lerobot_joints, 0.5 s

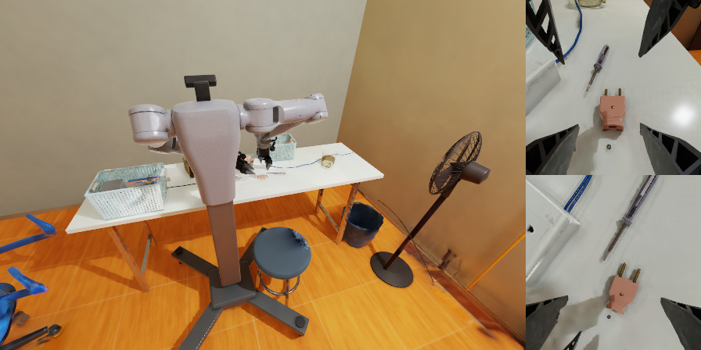R joints -8 -10 -28 -119 174 -31 -52, 295 -310 88, 12 -6 -99, -97 -21 -10, 78. L joints 33 -82 17 -71 -51 4 -18, 299 -237 51, -8 -82 -57, -100 9 0, 52. Camera -785 19 783, 79 -24 -56, -28 -96 0
{"right_j1.pos": -8.2, "right_j2.pos": -10.5, "right_j3.pos": -27.8, "right_j4.pos": -119.1, "right_j5.pos": 173.5, "right_j6.pos": -31.1, "right_j7.pos": -51.5, "right_grip.pos": 100, "left_j1.pos": 33.2, "left_j2.pos": -82.1, "left_j3.pos": 16.8, "left_j4.pos": -70.5, "left_j5.pos": -50.6, "left_j6.pos": 4.2, "left_j7.pos": -18.4, "left_grip.pos": 66}

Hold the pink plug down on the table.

{"right_j1.pos": -28.5, "right_j2.pos": -12.6, "right_j3.pos": -6.0, "right_j4.pos": -114.8, "right_j5.pos": 177.4, "right_j6.pos": -34.5, "right_j7.pos": -54.9, "right_grip.pos": 100, "left_j1.pos": 33.8, "left_j2.pos": -84.0, "left_j3.pos": 17.2, "left_j4.pos": -67.7, "left_j5.pos": -50.2, "left_j6.pos": 3.2, "left_j7.pos": -19.3, "left_grip.pos": 65}
